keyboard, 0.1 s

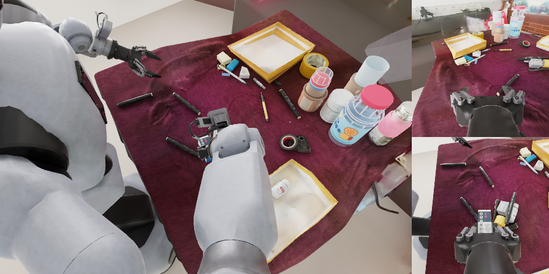R 5 689 367, -19 86 47, 93 0 37, 33. L -175 694 718, 82 57 8, 9 2 -100, 90. Camera 801, 0 86 51, 100 0 0

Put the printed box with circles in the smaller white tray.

R> d18 s23 q2 x3
